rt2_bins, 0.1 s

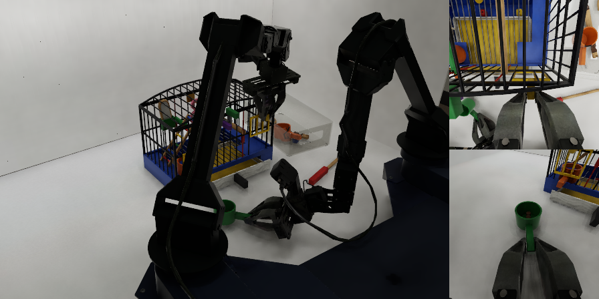R 156 54 28, 72 54 -44, 60 -80 1, 11. L 330 -119 164, 13 1 -99, 4 -100 0, 12. Camera -485 553 668, 72 -48 -50, -56 -83 0

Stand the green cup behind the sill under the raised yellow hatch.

0 130 125 130 128 128 125 255 128 128 128 128 128 128 255
